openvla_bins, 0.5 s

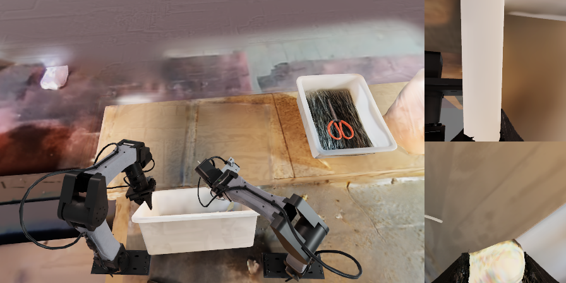R 20 158 906, -4 7 100, 76 65 -2, 44. L -240 249 834, 23 92 33, 97 -26 4, 12. Camera 922, -2 -47 -88

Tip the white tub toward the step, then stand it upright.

100 84 147 140 121 123 81 128 128 128 128 128 128 0
